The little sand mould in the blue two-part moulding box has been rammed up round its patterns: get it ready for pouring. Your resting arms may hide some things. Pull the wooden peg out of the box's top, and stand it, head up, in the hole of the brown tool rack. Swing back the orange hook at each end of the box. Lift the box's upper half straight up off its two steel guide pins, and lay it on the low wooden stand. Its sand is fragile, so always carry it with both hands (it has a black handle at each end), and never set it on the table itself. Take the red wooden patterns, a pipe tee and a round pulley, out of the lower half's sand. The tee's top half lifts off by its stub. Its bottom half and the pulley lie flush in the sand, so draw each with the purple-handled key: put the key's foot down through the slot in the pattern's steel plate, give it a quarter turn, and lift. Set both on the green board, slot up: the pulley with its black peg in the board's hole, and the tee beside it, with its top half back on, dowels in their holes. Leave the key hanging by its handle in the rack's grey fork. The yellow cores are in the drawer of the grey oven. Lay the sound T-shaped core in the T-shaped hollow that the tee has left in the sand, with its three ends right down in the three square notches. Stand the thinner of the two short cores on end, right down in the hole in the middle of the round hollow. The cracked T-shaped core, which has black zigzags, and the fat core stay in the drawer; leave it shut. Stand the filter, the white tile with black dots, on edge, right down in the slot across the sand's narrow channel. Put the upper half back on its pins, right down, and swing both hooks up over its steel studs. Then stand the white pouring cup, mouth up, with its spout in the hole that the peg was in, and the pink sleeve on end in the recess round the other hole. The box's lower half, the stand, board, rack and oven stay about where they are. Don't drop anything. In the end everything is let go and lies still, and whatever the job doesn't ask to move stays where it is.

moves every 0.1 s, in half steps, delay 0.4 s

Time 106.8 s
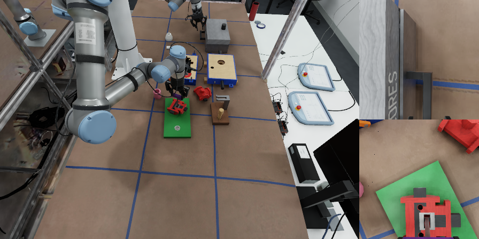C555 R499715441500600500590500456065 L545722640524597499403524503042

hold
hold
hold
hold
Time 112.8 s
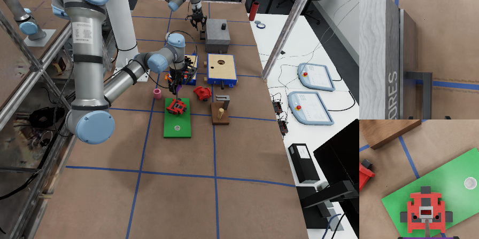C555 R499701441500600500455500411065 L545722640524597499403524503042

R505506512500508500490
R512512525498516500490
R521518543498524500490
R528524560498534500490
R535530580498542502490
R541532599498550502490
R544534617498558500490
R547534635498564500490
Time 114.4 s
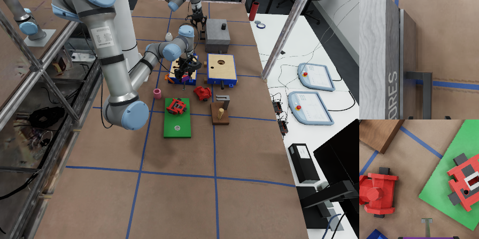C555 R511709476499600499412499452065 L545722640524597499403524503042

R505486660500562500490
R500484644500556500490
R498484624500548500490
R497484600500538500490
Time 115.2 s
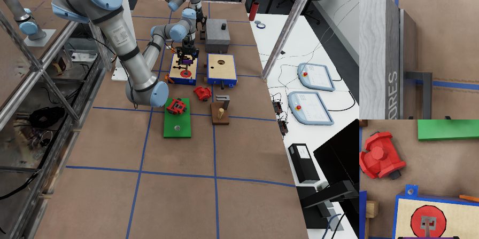C555 R514707515499600500400499504065 L545722640524597499403524503042

R498500506
R498500504
hold
hold
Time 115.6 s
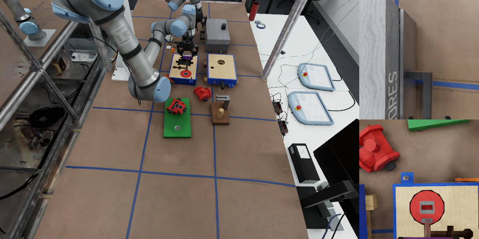C555 R514706520499600500401499511065 L545722640524597499403524503042

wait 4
R500506494
R499512488
R499516486
R497520482
R497520482
R497518482
R497518482
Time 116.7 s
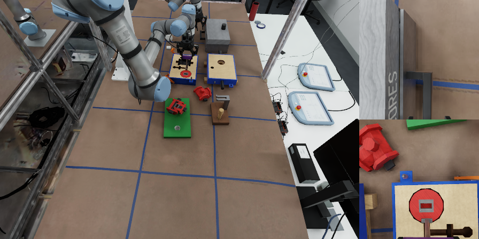C555 R514707520499600500401499512065 L545722640524597499403524503042

R499516484
R499514486
R499512486
R499512488
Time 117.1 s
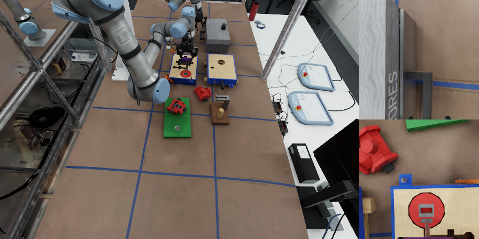C555 R514709518499600500401499512065 L545722640524597499403524503042

R499510488
R497510490
R497508490
R497508492
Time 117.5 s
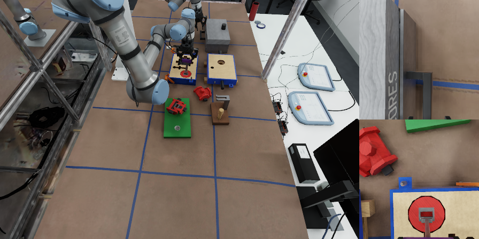C555 R514711517499600500401499512065 L545722640524597499403524503042

R500508494
R500508496
R500508498
R500510498
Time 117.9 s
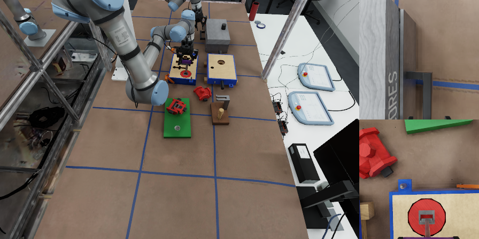C555 R513712516499600500401499512065 L545722640524597499403524503042

R500510498
R500510498
R500508496
R500508496
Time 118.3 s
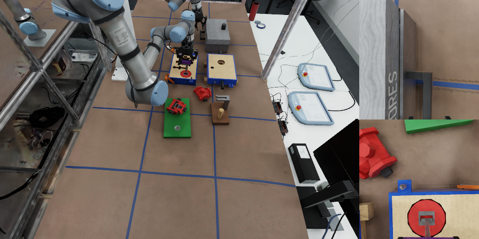C555 R513713516499600500401499512065 L545722640524597499403524503042

R500510496
R500510498
R500510498
R500508498
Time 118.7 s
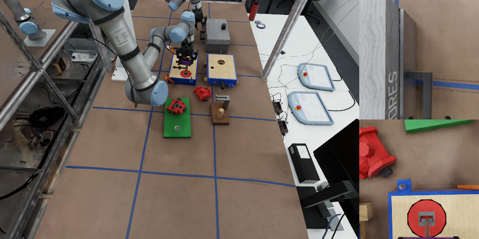C555 R513713516499600500401499512065 L545722640524597499403524503042

R500506498
R500504496
R500502496
hold
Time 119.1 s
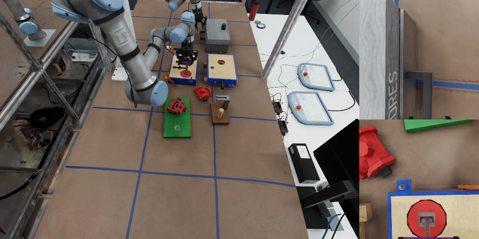C555 R513714516499600500401499512065 L545722640524597499403524503042

hold
hold
hold
hold
R500500502
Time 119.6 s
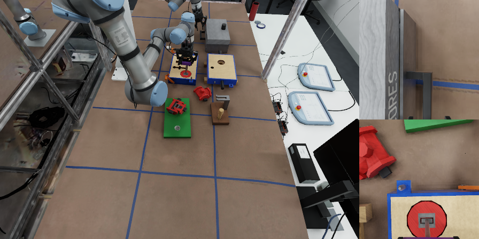C555 R513715515499600500401499512065 L545722640524597499403524503042

R500502502
R500506502
R500508502
R500510500
R500510500
R500512500
R500510500
R500510500
R500508498
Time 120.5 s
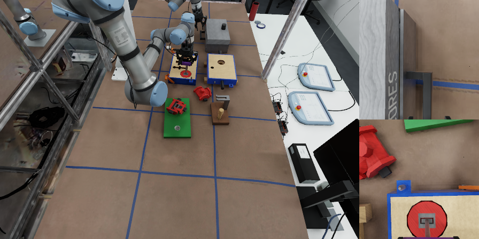C555 R513715515499600500401499512065 L545722640524597499403524503042

R500506498
R498504498500456500490
R498504500500410500490
R498502500500368500490
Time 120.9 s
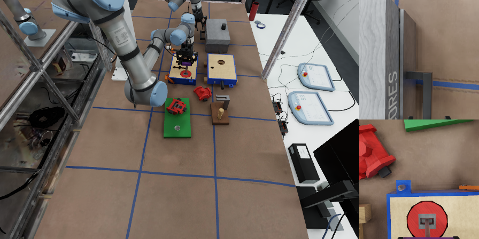C555 R514716515499600500401499512065 L545722640524597499403524503042

R500502500500340500490
R500502502500370500490
R502502502500408500490
R502502502500402500490
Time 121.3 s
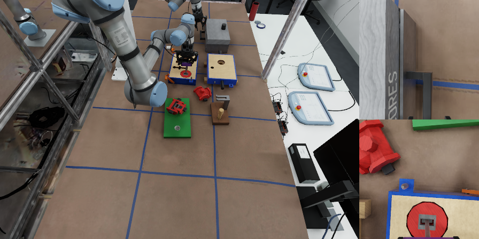C555 R514717515500600500401500490065 L545722640524597499403524503042

R502502502500384500490
R502500502500356500490
R502500500500336500490
R502500502500370500490
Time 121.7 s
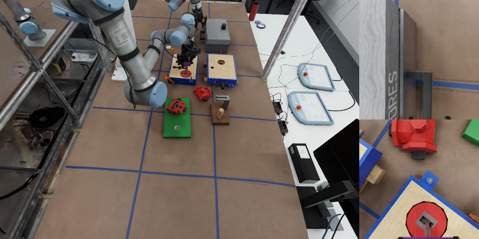C555 R514717515500600500419500441065 L545722640524597499403524503042

R502500502500408500490
R502500502500446500490
R502500502500472500490
R502498502500486500490
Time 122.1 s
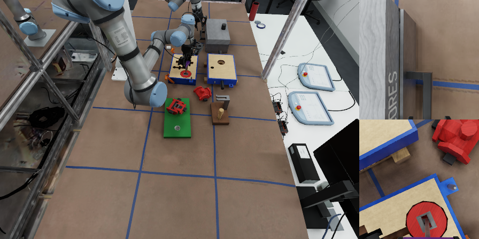C555 R514717516500600500465500406065 L545722640524597499403524503042

hold
R502498502
hold
hold
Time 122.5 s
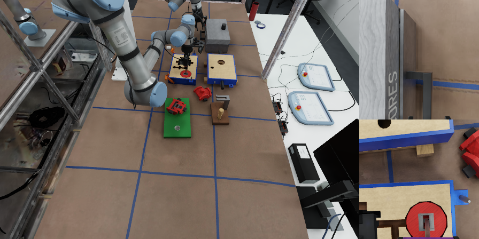C555 R514717516500600500487500401065 L545722640524597499403524503042

hold
hold
R500496500
R500490500
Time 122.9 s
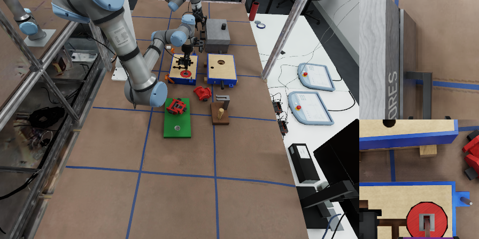C555 R514717516500600500489500401065 L545722640524597499403524503042

R500486500
R500482500
R500472502
R500464502
R500456502
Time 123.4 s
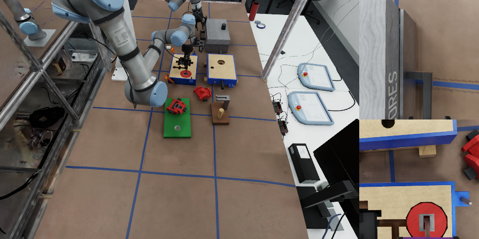C555 R514716516500600499488499401065 L545722640524597499403524503042

R498452502
R498456500
R498456500
R500456500
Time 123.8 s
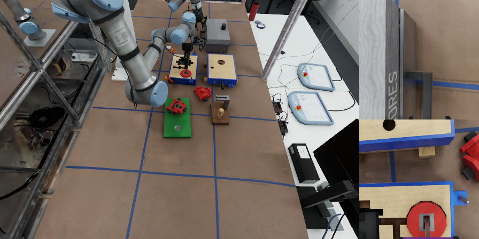C555 R514713516500600499488499401065 L545722640524597499403524503042

R500454500
R500450500
R500456502
R500468502
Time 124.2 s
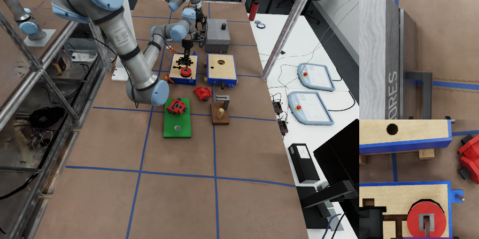C555 R514708516500600499488499401065 L545722640524597499403524503042

R500480502
R500488500
R498494500
R498496500
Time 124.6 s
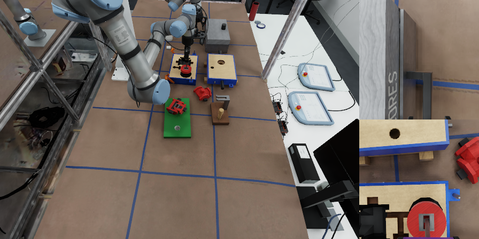C555 R514703516500600499488499401065 L545722640524597499403524503042

hold
hold
hold
hold
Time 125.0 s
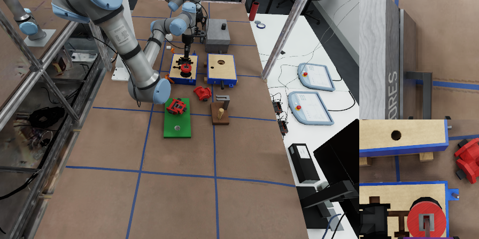C555 R514701516500600499488499401065 L545722640524597499403524503042

hold
R506494472502502500490
R513468399504504498490
R515428305508508493490
R503382221511512489490
R498394260509510489490
R472368239511510487490
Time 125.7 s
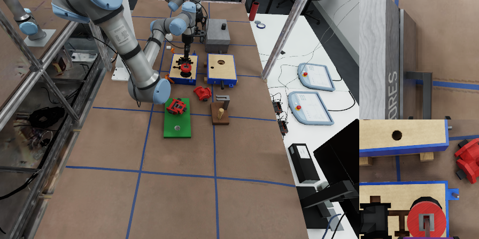C555 R514700514500600500488500401065 L545722640524597499403524503042

R471400314507506491490
R453388315507506491490
R452404351507506491490
R460428390506504494490
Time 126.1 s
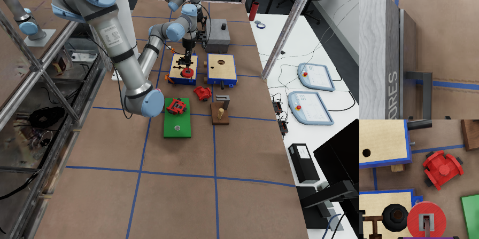C555 R515689485504600504484505401065 L545722640524597499403524503042

R471452430504504496490
R483474463
R493486480
R497494490
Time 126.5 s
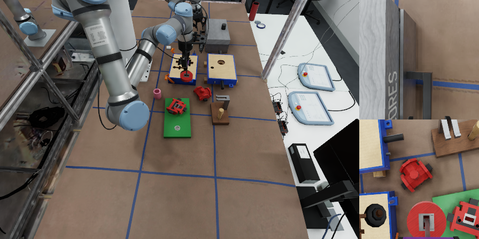C555 R510676464508599507482508402065 L545722640524597499403524503042

R500496496
hold
hold
R503512488498502502490
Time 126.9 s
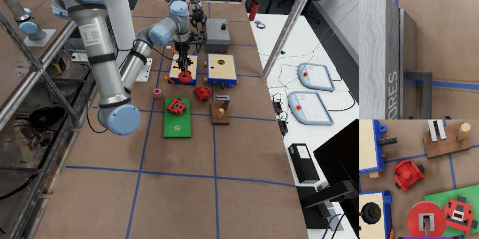C555 R508673460509599508481510402065 L545722640524597499403524503042

R507542455498508504490
R512584405494516506490
R510628347493524511490
R498662290491532513490
R492634322493528511490
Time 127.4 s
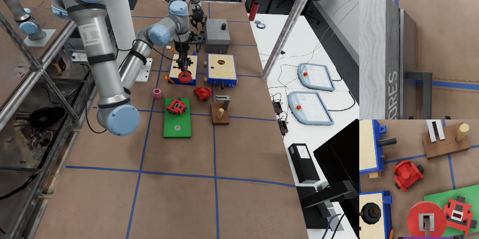C555 R508673459509599508481509402065 L545722640524597499403524503042

R474642293493530511490
R455636283493530511490
R460606326495524508490
R450596329495524508490
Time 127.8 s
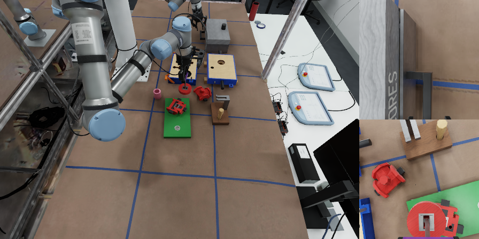C555 R510688440505600504471505405065 L545722640524597499403524503042

R455572365496518506490
R465550404498514504490
R476532439498508502490
R486518467
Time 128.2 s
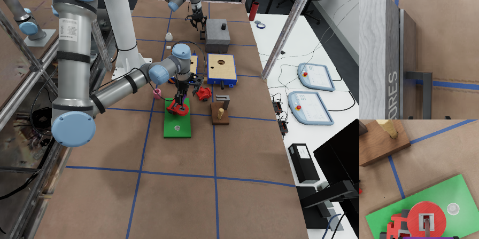C555 R505703417502600501460502408065 L545722640524597499403524503042

R493510484
R497506492
R500504496
R500504498
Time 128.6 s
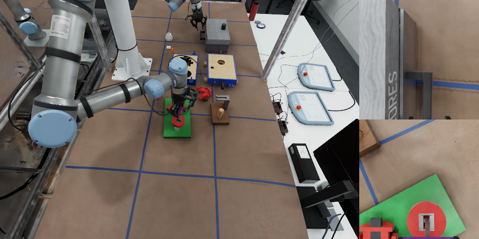C555 R501708406500600500455500411065 L545722640524597499403524503042

hold
hold
hold
hold
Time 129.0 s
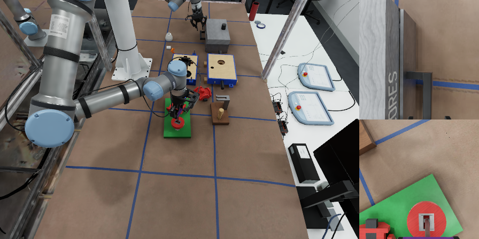C555 R501709405500600500455500411065 L545722640524597499403524503042

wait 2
R500506500
R498514500
R498520500
R498524500
R498526500
R500524500
R500520498
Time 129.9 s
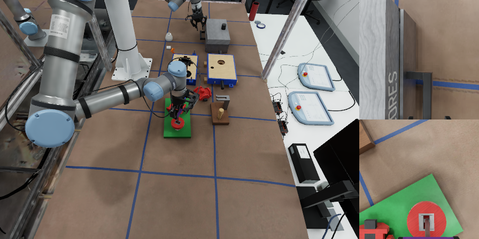C555 R501710405500600500455500411065 L545722640524597499403524503042

R500518498
R500516498
R500516500
R500516500
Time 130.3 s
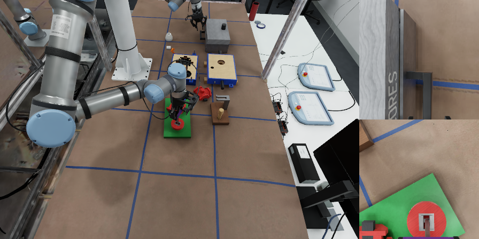C555 R501713405500600500455500411065 L545722640524597499403524503042

R500516500
R500512500
R500510500
R500508500
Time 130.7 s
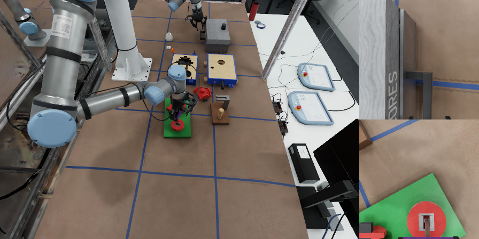C555 R501715405500600500455500411065 L545722640524597499403524503042

R500508500
R500508500
R502508500
R502508500
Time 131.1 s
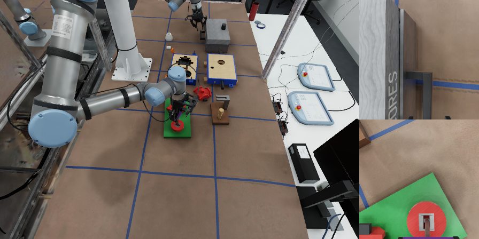C555 R500717405500600500455500411065 L545722640524597499403524503042

R502508500
R502506500
hold
R500502500500546500490
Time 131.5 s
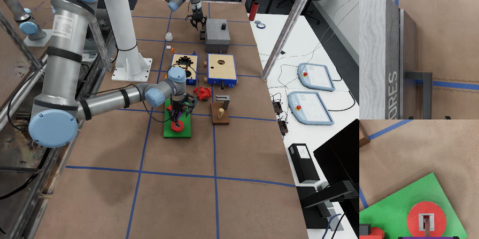C555 R500718405500600500455500411065 L545722640524597499403524503042

R500500500500590500490
R500500500500632500490
R500500502500660500490
R500498500500630500490
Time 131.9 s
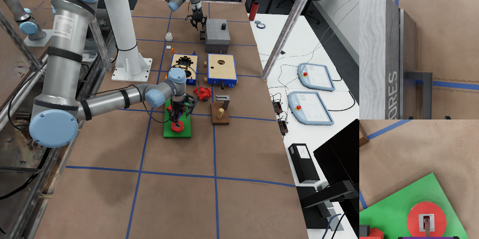C555 R500718405500600500454500411065 L545722640524597499403524503042

R498498498500592500490
R498498496500554500490
R496498496500526500490
R496500496500558500490
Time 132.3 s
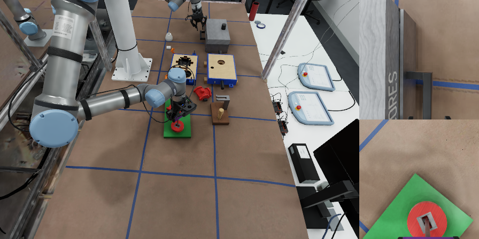C555 R500718405500600500415500448065 L545722640524597499403524503042

R498500496500596500490
R498500498500634500490
R498498498500660500490
R496498498500630500490
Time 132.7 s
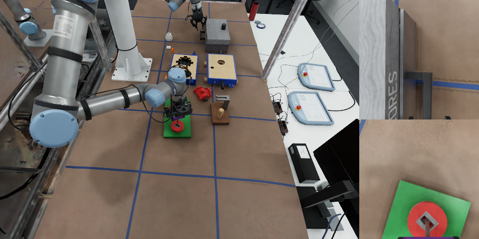C555 R500718405500600500405500470065 L545722640524597499403524503042

R496498498500592500490
R494498498500552500490
R494500498500526500490
R494500498500512500490
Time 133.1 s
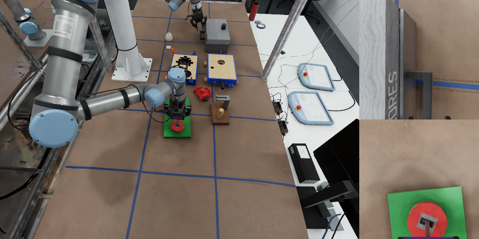C555 R500718405500600500403499524065 L545722640524597499403524503042

R496500500
hold
hold
hold
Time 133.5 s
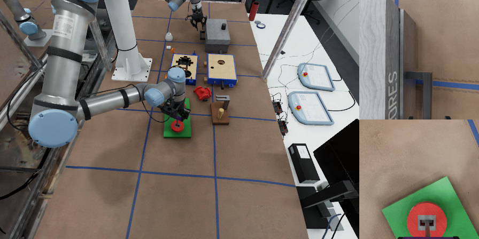C555 R499718404500600500411500545065 L545722640524597499403524503042

R500498498
hold
hold
hold
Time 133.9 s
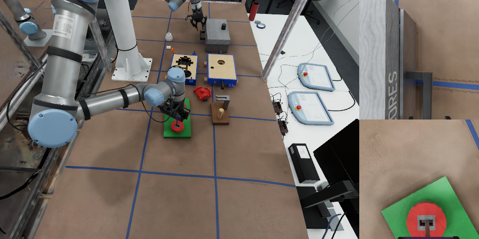C555 R499718404500600500411500546065 L545722640524597499403524503042

R502492498
R502486498
R502480498
R500476500
R500468500
R500462500
R500458500
R500454500
R500452500
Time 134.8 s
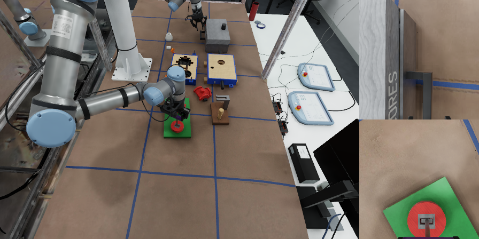C555 R499716404500600500411500546065 L545722640524597499403524503042

R500452500
R500450500
R500450502
R502462502
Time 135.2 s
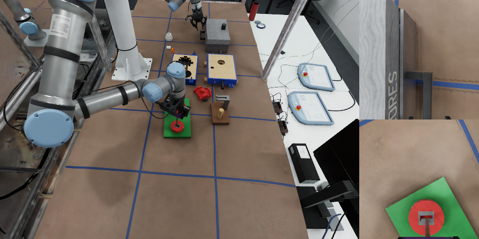C555 R499710404500600500411500546065 L545722640524597499403524503042

R502474502
R502486502
R502492502
R502496502
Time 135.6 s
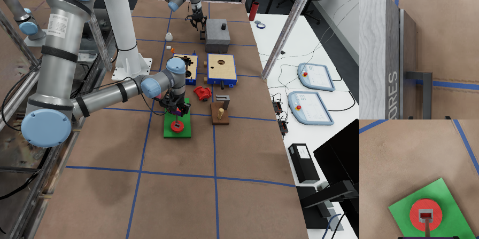C555 R499705404500600500411499546065 L545722640524597499403524503042

hold
hold
hold
hold
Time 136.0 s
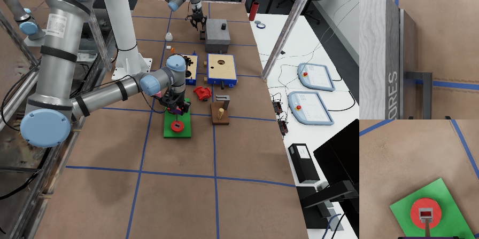C555 R499703404500600500411499546065 L545722640524597499403524503042

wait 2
R500502502
R504504504500494500490
R510508505500488500490
R519512509500478500490
R527516512498468500490
R537520516498458500490
R546522521498450500490
R552526525500442500490
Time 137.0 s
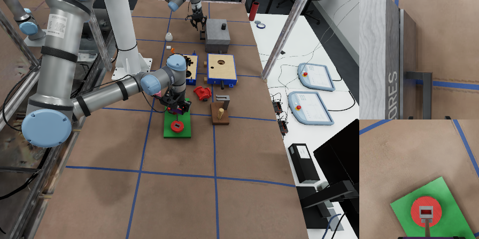C555 R500703405500600500410500543065 L545722640524597499403524503042

R560528530500434500490
R565528536500428500490
R571528541500422500490
R575528545500416500490
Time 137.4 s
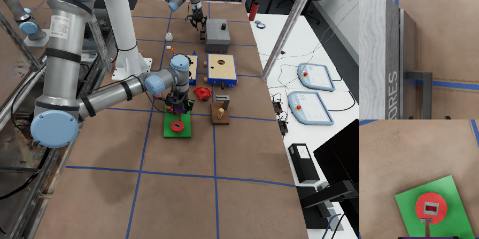C555 R505705407500600500403500526065 L545722640524597499403524503042

R579528549500412500490
R584528552500408500490
R586526556498406500490
R588524560498406500490
